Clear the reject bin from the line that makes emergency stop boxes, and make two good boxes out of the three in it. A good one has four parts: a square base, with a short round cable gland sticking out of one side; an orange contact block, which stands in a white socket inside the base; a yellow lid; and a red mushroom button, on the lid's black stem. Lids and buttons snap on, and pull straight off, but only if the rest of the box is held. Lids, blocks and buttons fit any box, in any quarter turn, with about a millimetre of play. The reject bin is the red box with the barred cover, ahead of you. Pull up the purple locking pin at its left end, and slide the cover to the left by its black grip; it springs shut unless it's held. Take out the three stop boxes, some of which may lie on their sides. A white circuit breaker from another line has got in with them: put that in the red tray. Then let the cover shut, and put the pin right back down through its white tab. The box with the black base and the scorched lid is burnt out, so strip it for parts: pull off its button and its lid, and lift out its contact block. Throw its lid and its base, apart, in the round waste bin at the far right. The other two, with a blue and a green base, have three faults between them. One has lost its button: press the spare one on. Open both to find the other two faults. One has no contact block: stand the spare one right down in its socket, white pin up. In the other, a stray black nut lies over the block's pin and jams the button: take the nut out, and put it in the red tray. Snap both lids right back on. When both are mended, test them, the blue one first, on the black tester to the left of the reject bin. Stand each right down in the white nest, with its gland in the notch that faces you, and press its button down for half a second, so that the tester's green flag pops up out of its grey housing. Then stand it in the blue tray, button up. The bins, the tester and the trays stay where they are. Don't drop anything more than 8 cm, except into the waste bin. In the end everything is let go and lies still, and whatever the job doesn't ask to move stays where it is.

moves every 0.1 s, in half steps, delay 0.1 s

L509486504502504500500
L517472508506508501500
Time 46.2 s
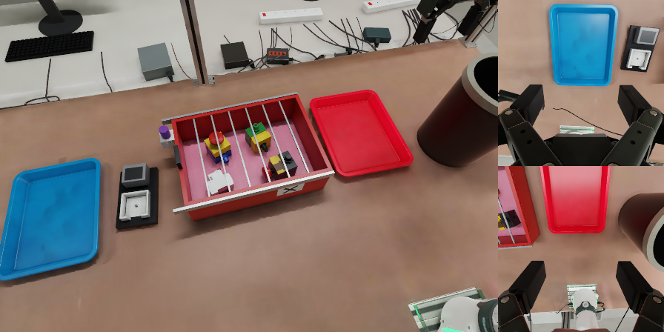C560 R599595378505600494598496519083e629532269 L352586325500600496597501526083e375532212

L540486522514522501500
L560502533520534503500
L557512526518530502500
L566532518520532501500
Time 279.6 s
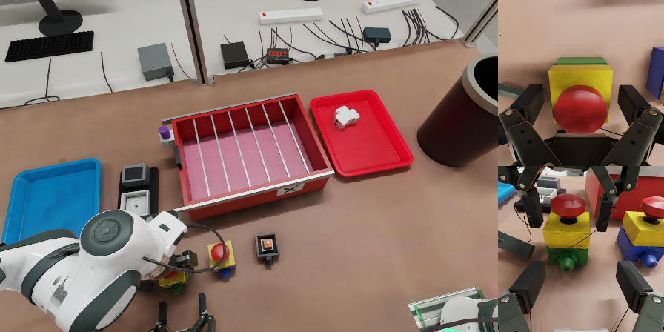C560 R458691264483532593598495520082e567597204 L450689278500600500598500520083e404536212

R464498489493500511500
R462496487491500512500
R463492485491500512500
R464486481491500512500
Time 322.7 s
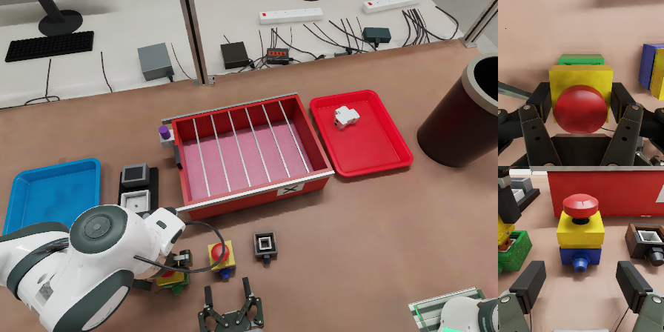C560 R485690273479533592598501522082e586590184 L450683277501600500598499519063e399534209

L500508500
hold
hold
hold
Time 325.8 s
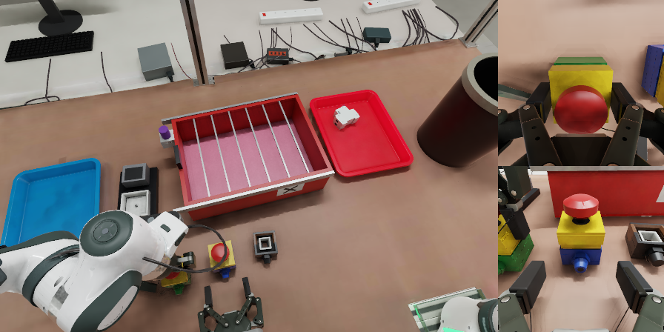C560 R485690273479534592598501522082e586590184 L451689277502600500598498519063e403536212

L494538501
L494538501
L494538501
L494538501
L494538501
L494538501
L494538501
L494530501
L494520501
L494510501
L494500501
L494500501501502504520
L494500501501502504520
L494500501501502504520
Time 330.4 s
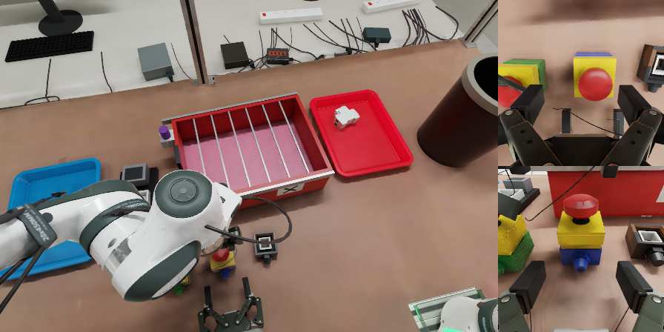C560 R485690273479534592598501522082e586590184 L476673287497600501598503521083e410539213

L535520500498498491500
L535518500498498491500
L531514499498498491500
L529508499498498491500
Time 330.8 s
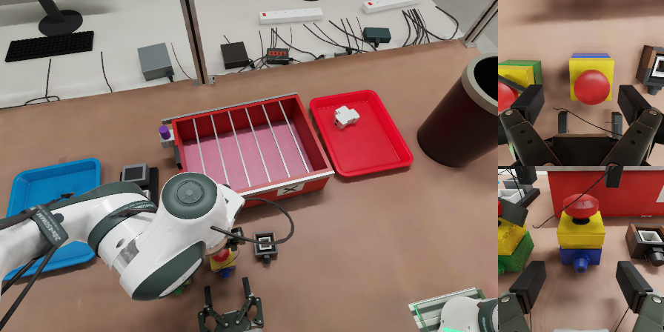C560 R485690273479534592598501522082e586590184 L478675287497600501598503522083e412540214

L527504500498498491500
L525502500498498491500
L525502498498498493500
L519502498498500493500
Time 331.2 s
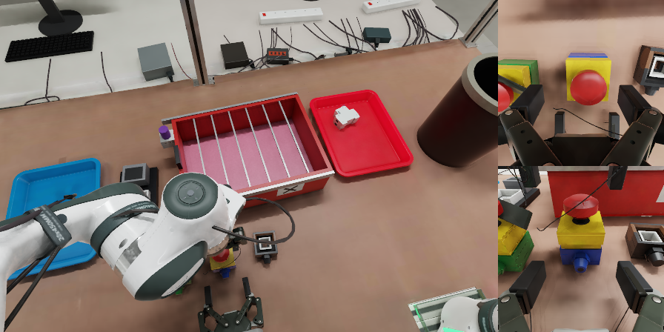C560 R485690273479534592598501522082e586590184 L479675287498600501597501523083e413540214

L512504501
L506504501
hold
hold
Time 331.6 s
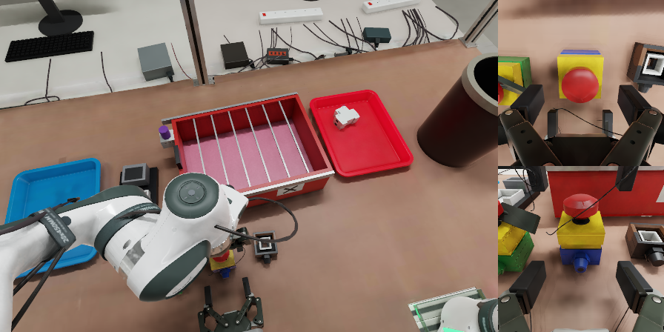C560 R485690273479534592598501522082e586590184 L481676287501600500597499523083e413541215

L498498501
hold
hold
hold
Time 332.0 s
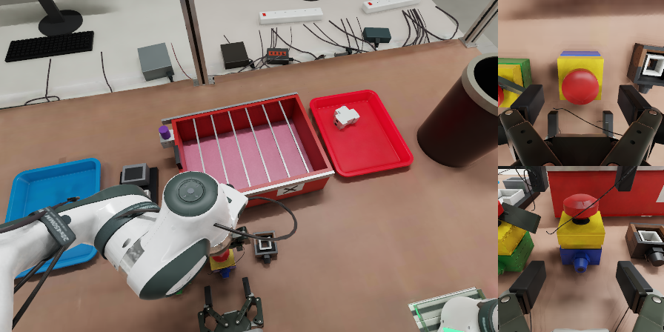C560 R485690273479534592598501522082e586590184 L481676287501600500597499522083e413541215

hold
L498508500
L498518500
L498530500
L498540500
L498546500
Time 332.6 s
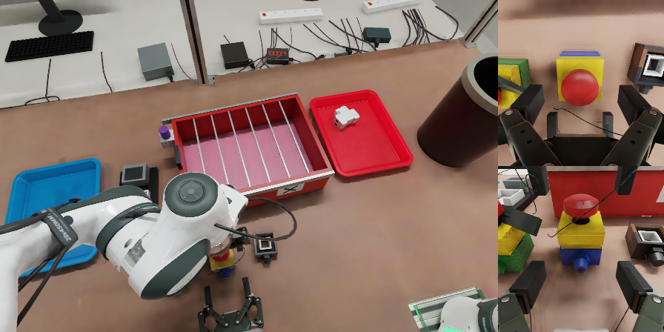C560 R485690273479534592598501522082e586590184 L481678287501600500597499522083e414542216

L496546499
L496536499
L496530499
L496524499
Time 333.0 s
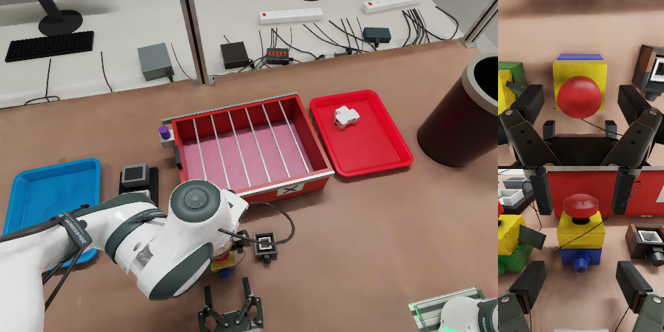C560 R485690273479534592598501522082e586590184 L481684287501600500597499522083e417544217

L498522500
L498520500
L498520500
L496522499
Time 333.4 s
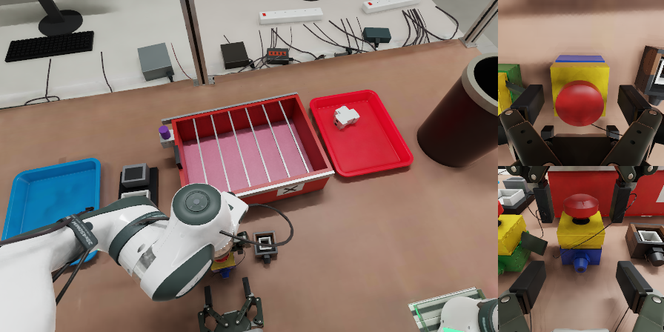C560 R485690273479534592598501522082e586590184 L481687287501600500597499522083e418545218

L496520499
L498514500
L498510500
L498504500
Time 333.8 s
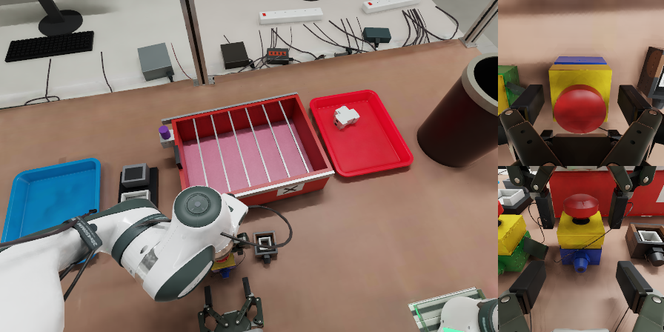C560 R485690273479534592598501522082e586590184 L481689287501600500597499522083e419546219

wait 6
L499502498
L499502498
hold
hold
hold
hold
R498504510 L499500498500500500460
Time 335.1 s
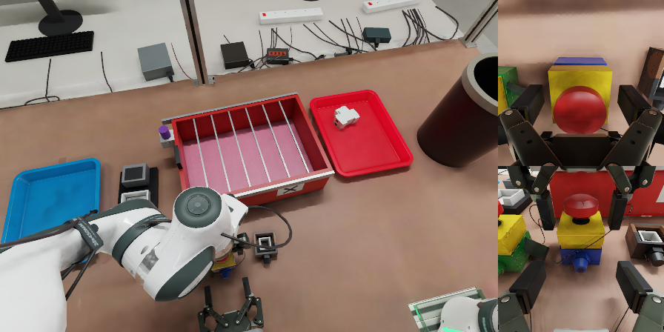C560 R485690273479534592598501522082e586590184 L481689287501600500597499522083e419546219

R495508519 L499500498500500500460
R492512533 L499500498500500500460
R489516545 L499500498500500500460
R486520550 L499500498500500500460
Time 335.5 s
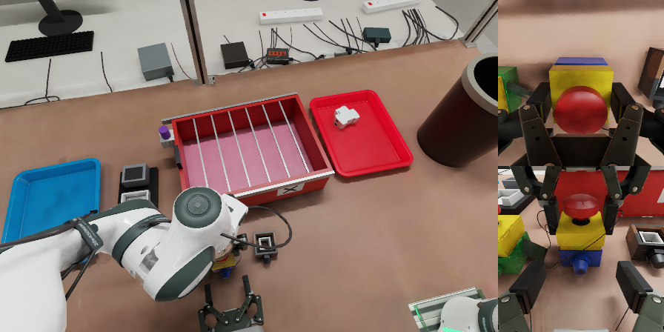C560 R485691275479533592597500522082e586590185 L481689287501600500597499522063e419546219

R485520552 L499500498500500500460
R487516538 L499500498500500500460
R484512531 L499496498
R482510524 L499492498
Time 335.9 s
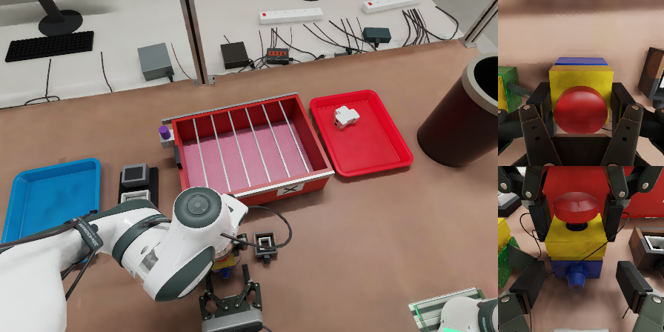C560 R485694282480534592598500521082e583593186 L481689287501600500597499522063e419546219

R480510522 L499488498
R481510520 L498486500
R481510520 L498486500
R478508521 L498486500
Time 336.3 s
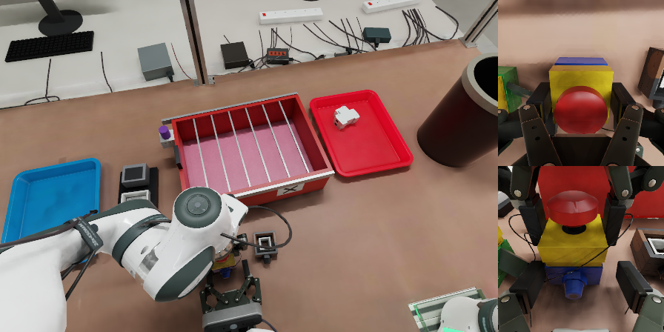C560 R485695285480534592598500521082e582594187 L481689287501600500597499522063e419546219

R476508521 L499486498
R477508519 L498486500
R476506513 L498486500
R477506509 L499488498
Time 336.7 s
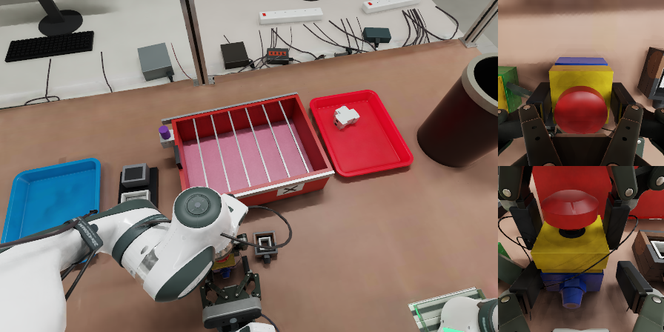C560 R484696287480534592598500521082e581595188 L481689287501600500597499522063e419546219

R478504505 L499488498
R481502503 L499490498
R481502503 L496492499
R481502503 L496496499
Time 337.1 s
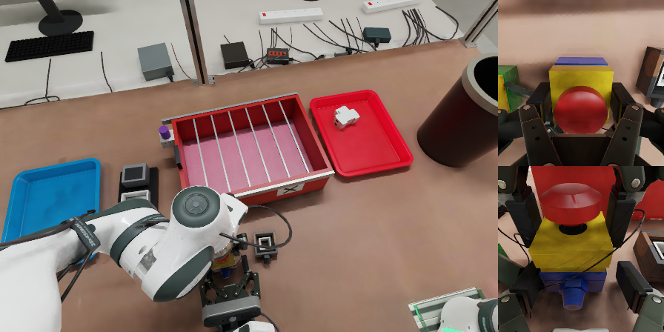C560 R484696288480534592598500521082e580596188 L481688287501600500597499522063e418546219

R483502504
R489504503
R496504501
R500506498
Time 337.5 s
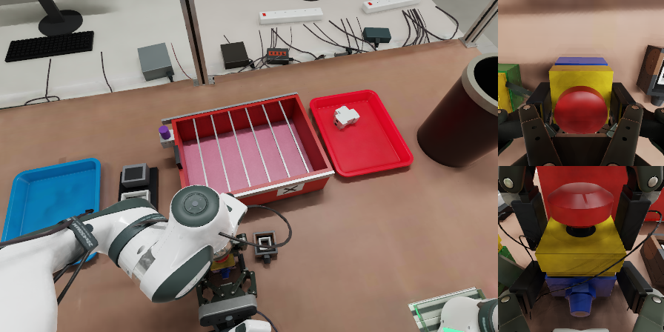C560 R481696288479533592597501522082e579596189 L481687287501600500597499522063e418545218

R503504495
R503502495
R505500497
R504496499
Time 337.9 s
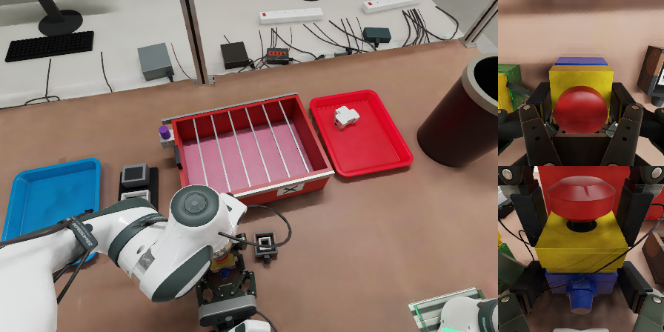C560 R481697288479534592597501522082e579597189 L481687287501600500597499523063e418545218

R504496501
R504496501
R504496501
R504496501
R504496501
R504496501
R504496501
R504496501
R502496499
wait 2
R502498499498500500460
R502498499498500500460
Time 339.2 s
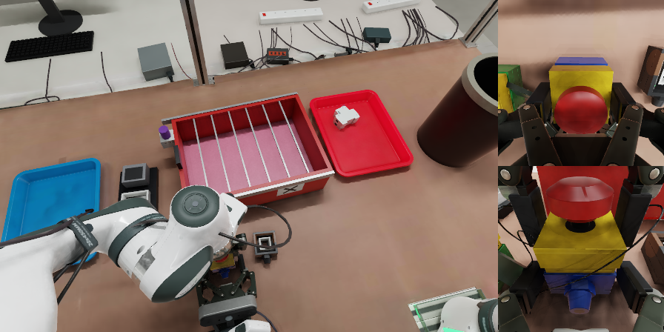C560 R482696288479533592598501522082e579597189 L481687287501600500598499522063e418545218

R502498499498500500460
R502498499498500500460
R502498499498500500460
R502498499498500500460
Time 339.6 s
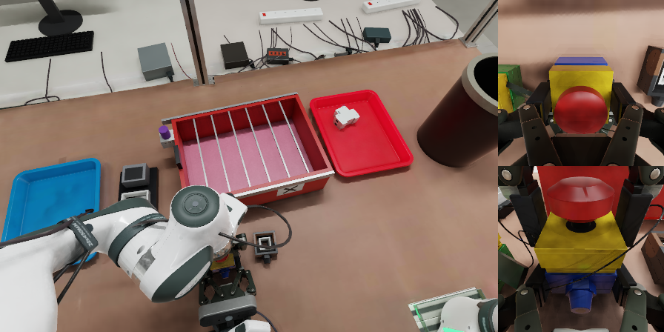C560 R481696288479533592598501522063e579597189 L481687287501600500598499522063e418545218

R502498499498500500460
hold
hold
hold
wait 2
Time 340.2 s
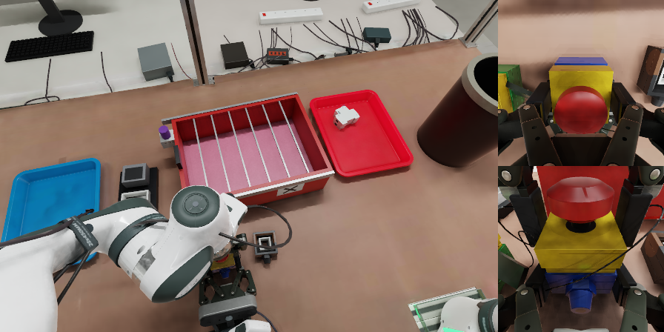C560 R482696288479534592598501522063e579596189 L481687287501600500598499522063e418545218

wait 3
L500498500
L500492500
L500484500
L500474500
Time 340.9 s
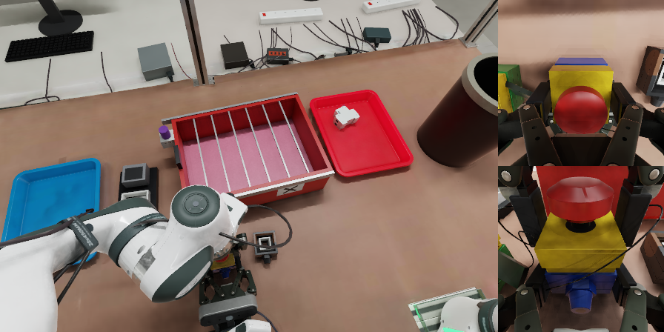C560 R482696288479534592598501522063e579596189 L481687287501600500597499522063e418545218

L500464500
L500456500
L500448500
R502506499 L500440498
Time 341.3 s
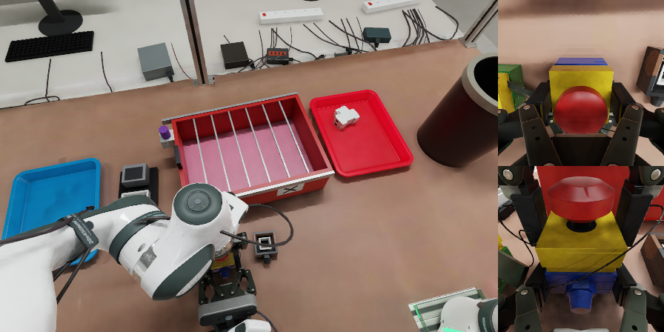C560 R481695288479534592598501522063e579595189 L481686287500600500597500522063e418545218

R503510497 L502440499
R505512497 L505438497
R505512497 L505426497
R500504500 L501422496
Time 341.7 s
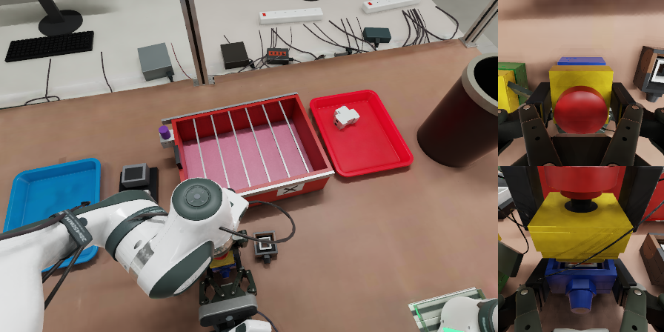C560 R482696288479534592597500522063e579595189 L481682288500600500597500522063e416543217

R495496505 L488416491
R492492506 L474410487
R492492506 L448420485
R493494504 L427432480
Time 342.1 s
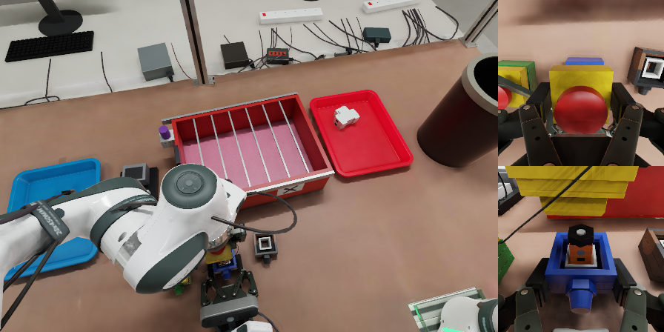C560 R483697287479535591597500523063e579596189 L479672289500600500597500523063e411540214

R493496502 L408446473
R496500501 L399456467
R496506499 L398460465
R496510499 L398460465499506496490
